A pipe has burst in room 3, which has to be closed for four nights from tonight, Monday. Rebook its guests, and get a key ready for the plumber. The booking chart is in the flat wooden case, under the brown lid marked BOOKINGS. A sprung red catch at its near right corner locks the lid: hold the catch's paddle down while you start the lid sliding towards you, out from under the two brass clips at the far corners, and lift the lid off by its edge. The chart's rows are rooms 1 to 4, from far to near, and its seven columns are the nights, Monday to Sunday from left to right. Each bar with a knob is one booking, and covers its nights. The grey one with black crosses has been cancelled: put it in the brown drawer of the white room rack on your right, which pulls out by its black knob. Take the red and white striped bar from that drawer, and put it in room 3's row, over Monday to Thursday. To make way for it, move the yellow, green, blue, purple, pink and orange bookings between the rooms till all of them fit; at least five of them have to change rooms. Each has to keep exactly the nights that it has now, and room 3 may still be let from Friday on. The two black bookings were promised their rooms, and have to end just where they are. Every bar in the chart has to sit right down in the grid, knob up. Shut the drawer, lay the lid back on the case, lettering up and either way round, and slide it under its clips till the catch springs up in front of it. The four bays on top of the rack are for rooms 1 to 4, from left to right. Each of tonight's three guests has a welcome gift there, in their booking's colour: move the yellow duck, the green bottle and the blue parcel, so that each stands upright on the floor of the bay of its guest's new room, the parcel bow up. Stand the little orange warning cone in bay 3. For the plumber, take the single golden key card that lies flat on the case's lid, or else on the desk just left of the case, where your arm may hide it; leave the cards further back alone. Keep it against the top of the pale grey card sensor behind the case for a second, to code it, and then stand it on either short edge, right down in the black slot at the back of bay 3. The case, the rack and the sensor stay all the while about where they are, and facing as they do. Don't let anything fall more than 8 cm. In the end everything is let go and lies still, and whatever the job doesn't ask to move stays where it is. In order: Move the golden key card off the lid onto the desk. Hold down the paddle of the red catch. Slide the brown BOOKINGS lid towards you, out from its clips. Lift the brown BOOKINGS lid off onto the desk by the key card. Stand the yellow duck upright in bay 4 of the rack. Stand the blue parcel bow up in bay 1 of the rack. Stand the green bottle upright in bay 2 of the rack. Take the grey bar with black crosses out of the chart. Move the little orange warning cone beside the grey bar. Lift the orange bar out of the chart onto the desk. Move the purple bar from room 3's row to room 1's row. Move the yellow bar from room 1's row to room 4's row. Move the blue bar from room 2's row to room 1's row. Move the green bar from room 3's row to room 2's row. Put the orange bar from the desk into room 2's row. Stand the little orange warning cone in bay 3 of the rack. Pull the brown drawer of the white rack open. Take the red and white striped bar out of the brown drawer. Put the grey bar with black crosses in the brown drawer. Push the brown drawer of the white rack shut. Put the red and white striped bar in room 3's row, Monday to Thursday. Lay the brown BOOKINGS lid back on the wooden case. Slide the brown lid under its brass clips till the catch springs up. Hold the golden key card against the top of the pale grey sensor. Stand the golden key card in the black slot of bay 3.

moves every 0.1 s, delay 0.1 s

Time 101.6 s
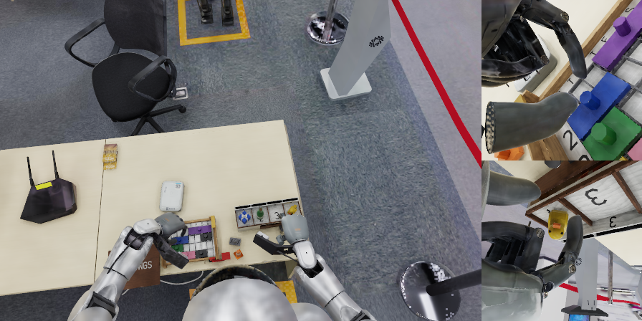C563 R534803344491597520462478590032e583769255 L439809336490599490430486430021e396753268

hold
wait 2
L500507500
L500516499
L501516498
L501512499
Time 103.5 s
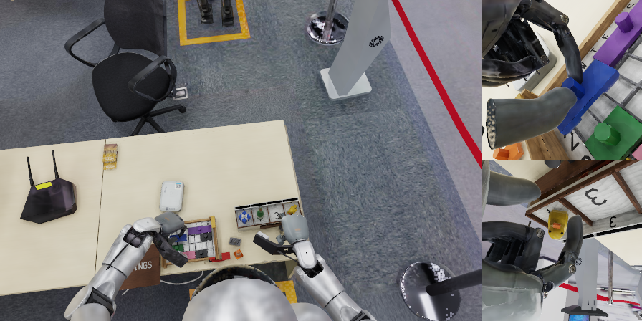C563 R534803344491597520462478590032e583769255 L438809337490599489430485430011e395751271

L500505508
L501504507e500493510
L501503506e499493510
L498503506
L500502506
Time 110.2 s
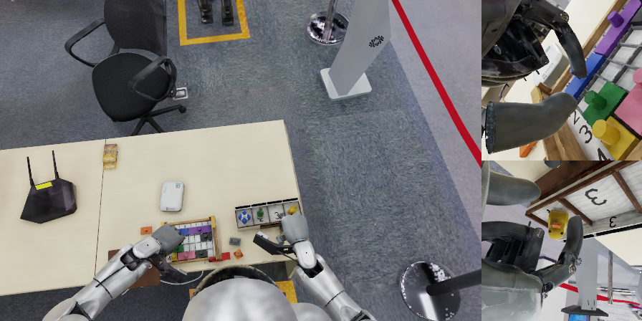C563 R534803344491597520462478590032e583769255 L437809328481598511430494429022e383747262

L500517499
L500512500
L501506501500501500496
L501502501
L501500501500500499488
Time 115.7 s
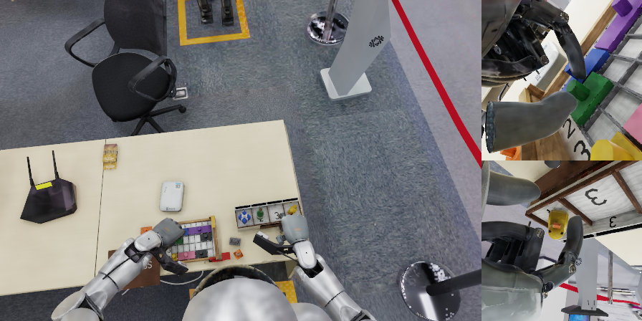C563 R534803344491597520462478590032e583769255 L436813335483598513430497429019e387748266

L472476512501497497500
L467492513500496496500
L468499511499496496500
L469498512500496496505
L469499512500496497505
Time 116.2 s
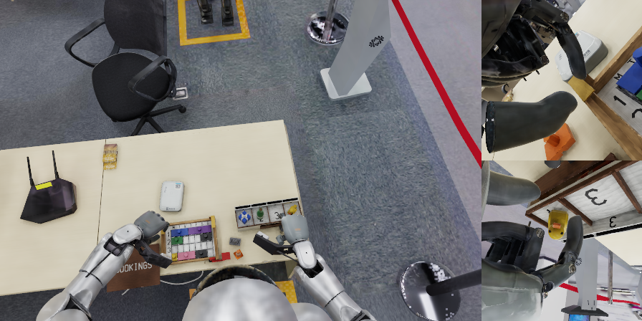C563 R534803344491597520462478590032e583769255 L422806339489599511433501426020e381743266

L472500511500497497500
L482499508501498498500
L486502507501498499500
L488504506500498498500
L489504505
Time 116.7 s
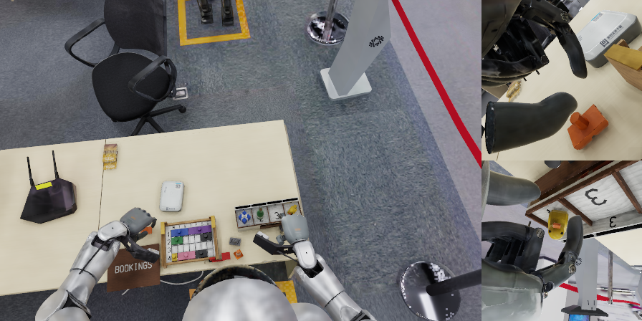C563 R534803344491597520462478590032e583769255 L411807343492599511436503423021e381742268

L492503505
L493503504500499499500
L495502504e500495507
L495501504501499499500e499494507
L493501503
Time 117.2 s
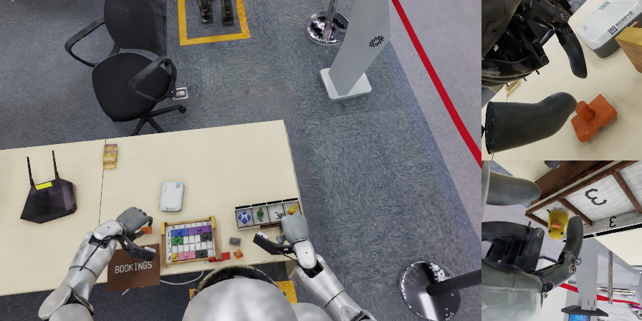C563 R534803344491597520462478590032e583769255 L408809345494599510438505422021e382742270

L493502502500499500500
L496502502
L499500502
L500499502
L500499502
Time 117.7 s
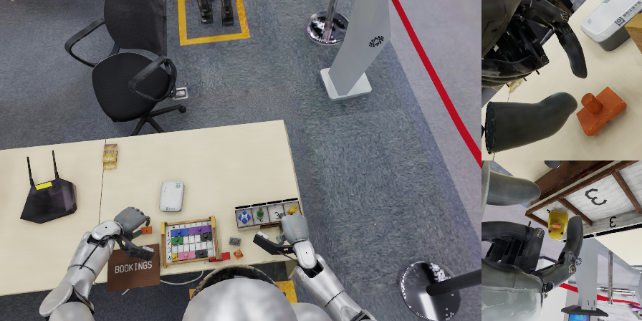C563 R534803344491597520462478590032e583769255 L406810345494599510439505421022e383742271

hold
hold
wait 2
L499508500
L499517500
L500516499
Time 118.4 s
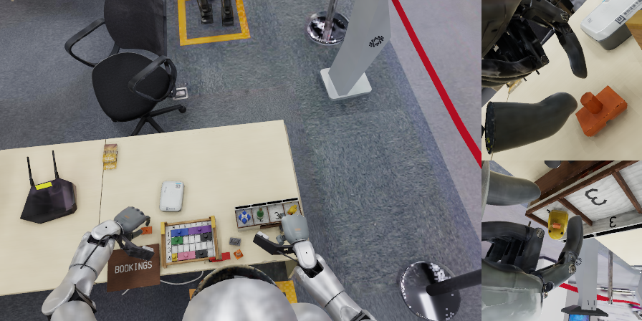C563 R534803344491597520462478590032e583769255 L406812346494599511439505421022e384742272

L501511500
L500506501500500500496
L501502502
L500500501500500500488
L500500500500501500488
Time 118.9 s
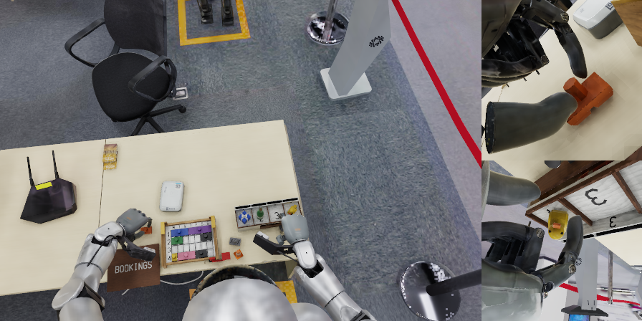C563 R534803344491597520462478590032e583769255 L406816346495599511439505421018e388744275

Le499496503
hold
hold
hold
L501480499
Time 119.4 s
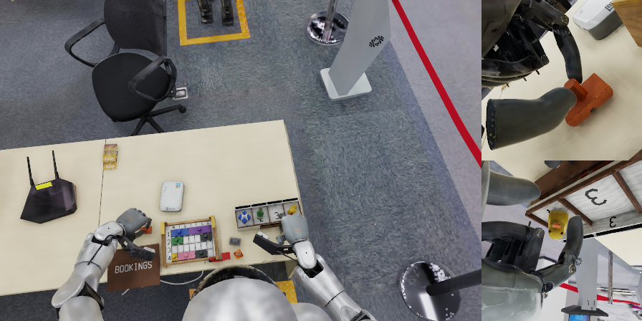C563 R534803344491597520462478590032e583769255 L406816346494599511438505422011e387743275

L502459499
L516459496
L531469493
L538486489
L537497490
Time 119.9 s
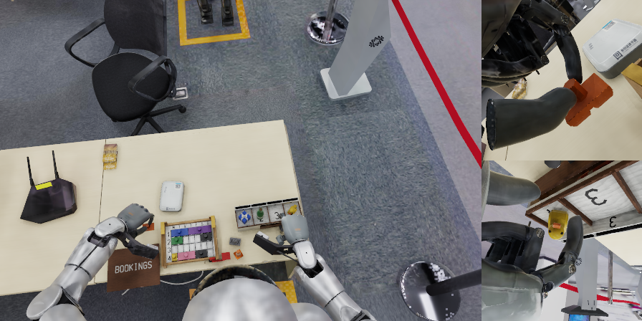C563 R534803344491597520462478590032e583769255 L414800345494599511439505421011e377738269

L534503490
L535504490
L536504489
L535504489
L534505489
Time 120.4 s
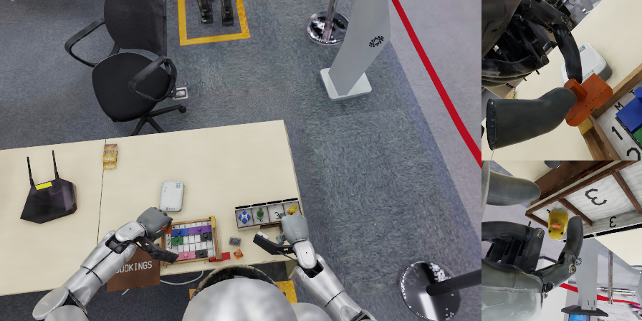C563 R534803344491597520462478590032e583769255 L430800341494599511439505421011e380741268

L534507489499500499500
L532508490
L520506492
L512510494
L508515495
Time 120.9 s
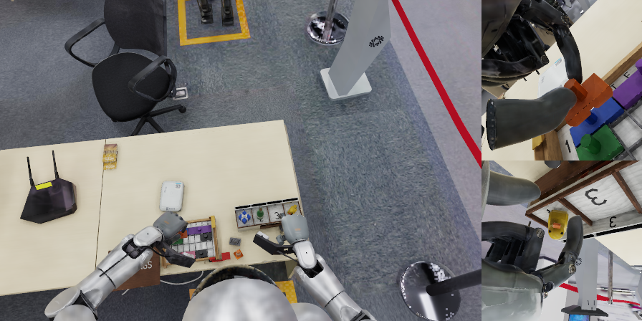C563 R534803344491597520462478590032e583769255 L443803338494599512439506421011e385745269

L508516495
L506513496
L506510496
L505509496
L505508496
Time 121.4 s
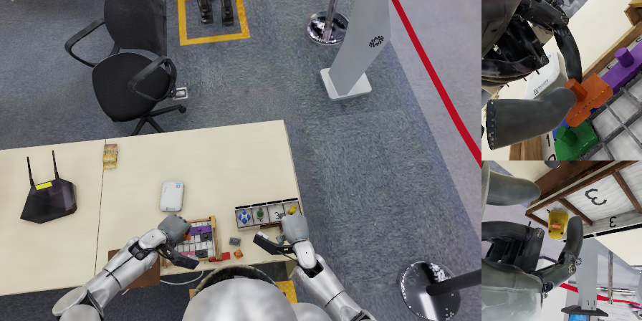C563 R534803344491597520462478590032e583769255 L445808337494599511439506421011e388748269

L504508496
L504508497
L504508497
L504505497
L503503497
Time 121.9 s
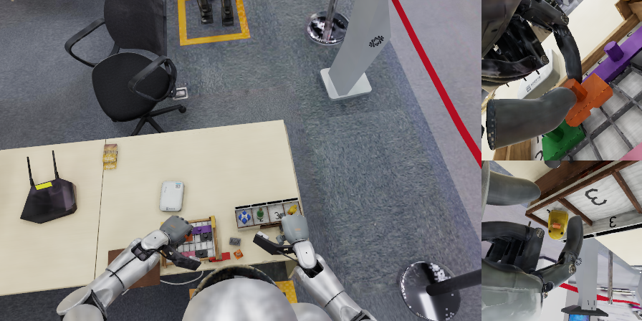C563 R534803344491597520462478590032e583769255 L446811337494599511439506421011e390749269

L502502497
L502502497
L502502497
L502502497
L501500498
hold
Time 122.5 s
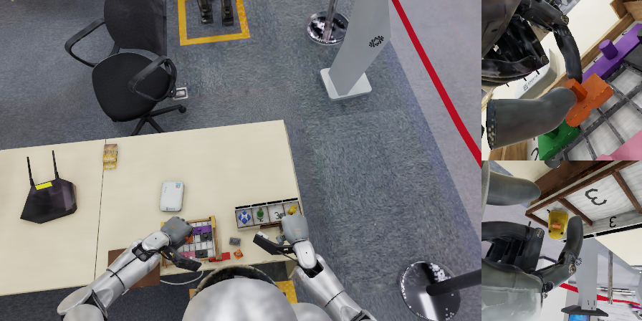C563 R534803344491597520462478590032e583769255 L447812336495599511439505421011e390749269

hold
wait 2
L501502501501500501500
L501505501
L501506500
L500506500
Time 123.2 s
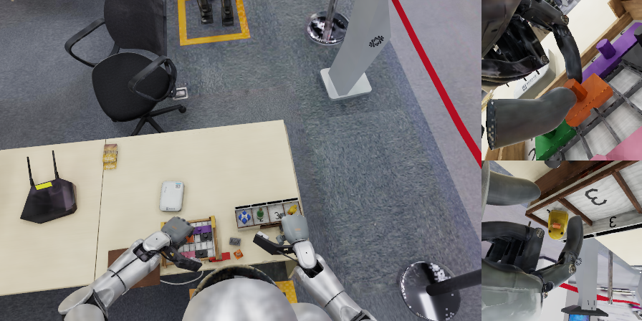C563 R534803344491597520462478590032e583769255 L447813337494599512439506421011e391749270

L501506500
L501507500
L500504499
L500502499
hold
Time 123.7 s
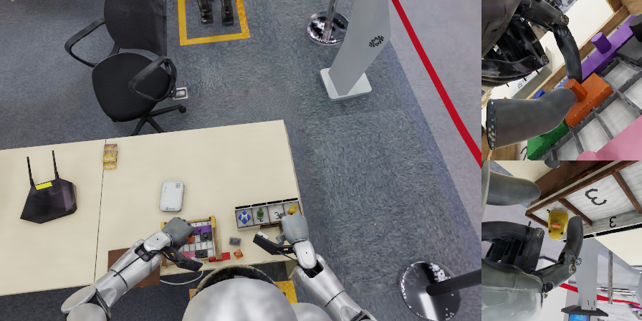C563 R534803344491597520462478590032e583769255 L447815337494599512439506421011e392750270

hold
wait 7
R500492500500500500493 L500501499500500500516
R500484500500500500493 L500501499500500500516
R501489500 L499495499500500500508
R501497500 L499488500
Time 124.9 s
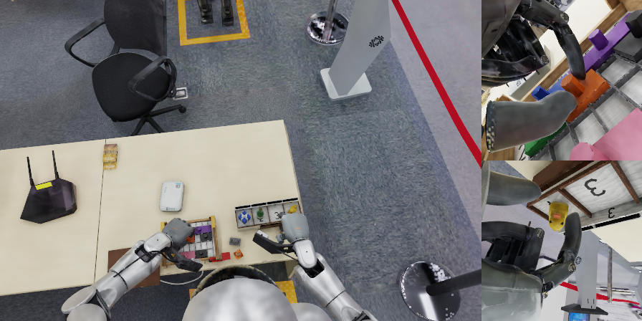C563 R534799344490597521462477590029e584769255 L447815336494599511438505421018e392750269

L496482498501494499500
L493479496500488498500
L492482492499486498500
L492485492500485498500
L492487492500486498500
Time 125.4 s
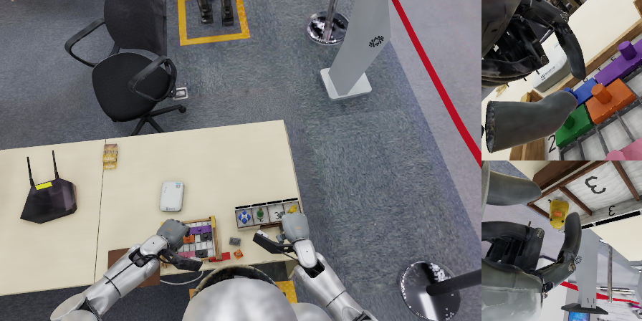C563 R534799344491597520462477590028e584769255 L444808334494599509453505412019e387749264

Re496501496 L493489493499488498500
Re496501496 L494491495499491498500
R497501498 L497494497500495499500
L497495498500495499500
L497494498500495499500e503506489
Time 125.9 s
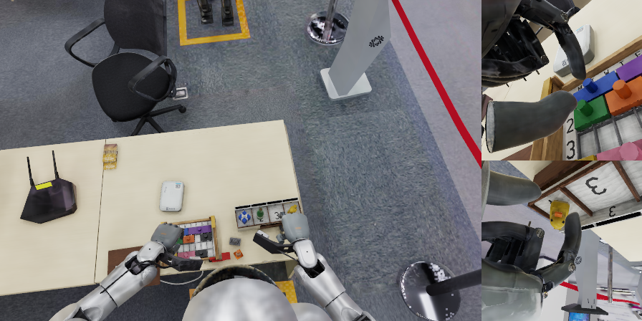C563 R534799344491597520462478590028e583769254 L442804331495600507469505405019e384750258

L497494498500495499500e504507488
L498495498500495499500
L497495498500495499500
L498494498500495499500
L498495499500496499500
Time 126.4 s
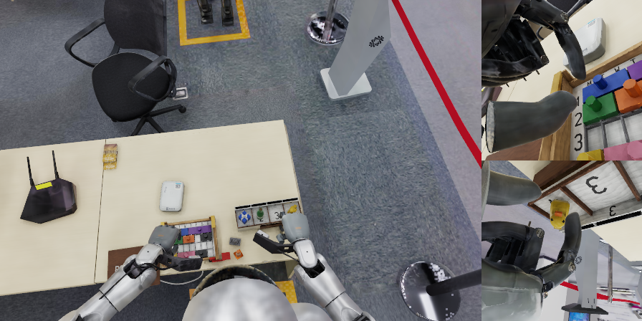C563 R534799344491597520462478590028e583769254 L440802329495600506477504403019e385752254

L499497500e505506492
L499498501e505505493
hold
L500498502
L500498502
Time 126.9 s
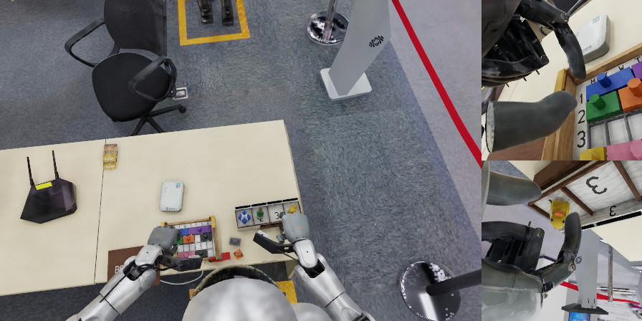C563 R534799344491597520462478590028e583769254 L440801329496600505480504402019e386753252

L500498501
hold
hold
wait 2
R489502496499497499500e498500501
R463506485496491497500e491501505
